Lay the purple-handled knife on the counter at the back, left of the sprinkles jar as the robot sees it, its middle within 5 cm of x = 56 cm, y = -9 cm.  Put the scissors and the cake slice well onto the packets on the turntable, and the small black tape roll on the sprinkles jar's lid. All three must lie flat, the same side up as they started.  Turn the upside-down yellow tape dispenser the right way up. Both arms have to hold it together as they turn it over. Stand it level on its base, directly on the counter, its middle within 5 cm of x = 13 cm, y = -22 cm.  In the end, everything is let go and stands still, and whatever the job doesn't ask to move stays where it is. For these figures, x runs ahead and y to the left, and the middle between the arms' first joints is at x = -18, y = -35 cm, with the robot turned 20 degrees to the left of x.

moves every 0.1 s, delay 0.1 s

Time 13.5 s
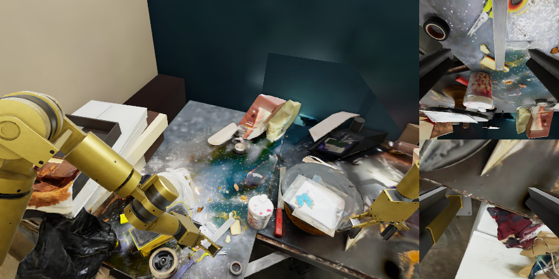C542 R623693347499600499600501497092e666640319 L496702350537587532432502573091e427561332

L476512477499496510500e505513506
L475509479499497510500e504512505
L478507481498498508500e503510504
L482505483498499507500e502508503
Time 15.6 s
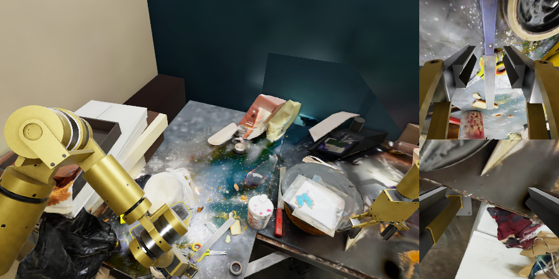C542 R623693347499600499600501497092e666640319 L480713337517593533428489569036e432574337

L500509499
L499508499
L500506499e497511506
L500504499e496511506
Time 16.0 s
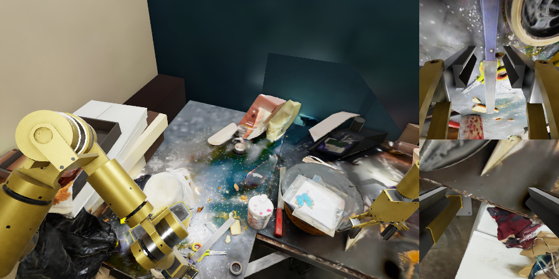C542 R623693347499600499600501497092e666640319 L480717337517593533428488569036e432578338

L500503498499499500471
L500501500500500500471
L501500500500500500483
L500500499500500500492
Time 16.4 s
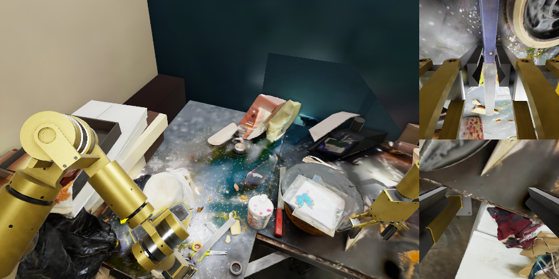C542 R623693347499600499600501497092e666640319 L480717337517593533428489568017e432580339

L500500500500500500492
L500500500500500500492
L501493501
L502487502500498500490
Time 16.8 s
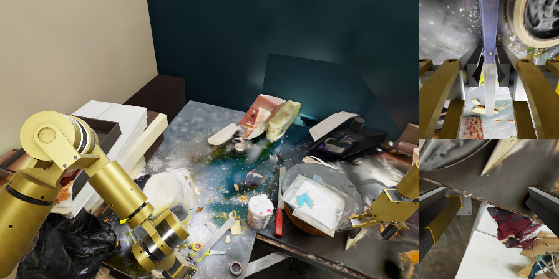C542 R623693347499600499600501497092e666640319 L481716336517593532428489568017e431578339

L504475505500496499490
L506466506500495500490
L508463510501493500490
L510463511501492499490
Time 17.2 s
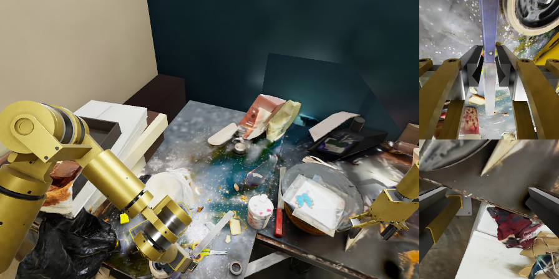C542 R623693347499600499600501497092e666640319 L482704338513593533423489562017e429570337

L510463511500492499490
L510463511500491499490e500469482
L507478507501494499490e504477484
L502492507
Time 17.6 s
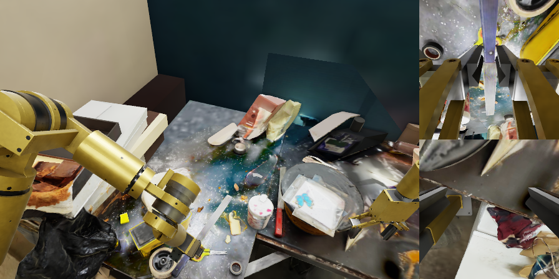C542 R623693347499600499600501497092e666640319 L485692341511593534416490554017e428562333

hold
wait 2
L503499505
L505497511501500499490
L505497513
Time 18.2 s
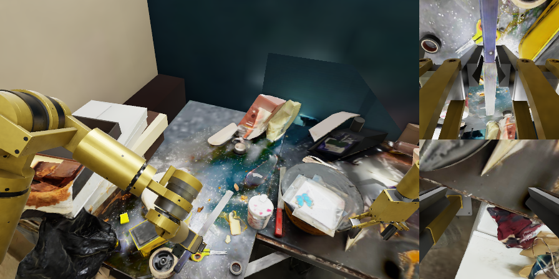C542 R623693347499600499600501497092e666640319 L486690344511593536416489553017e428560332

L504497512501499499490e500493495
L503498508e502491493
L502496511
L504497513501499499490
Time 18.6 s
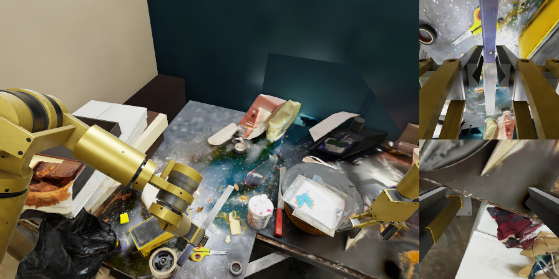C542 R623693347499600499600501497092e666640319 L488689348512592537416490553017e428559331

L505497513
L504497513
L504498513501499499490e499498499
L504498513e500497498
